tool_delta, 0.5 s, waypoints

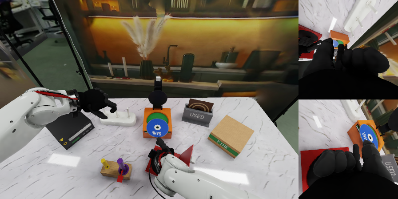R 31 622 335, -13 -1 99, 0 -100 -1, 19, tips 3 -130 190, 6 -170 191, 10 -130 121, 20 -128 110, 29 -125 98. L -187 471 384, 23 97 -13, 50 0 86, 24, tips -40 139 182, -37 182 183, -16 137 116, -2 136 108, 9 134 100. Camera 702, -2 71 71, 100 2 0

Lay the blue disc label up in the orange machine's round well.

R520629516483539475503t501499500i500500500 L500500500500500500502t501500500i500499500
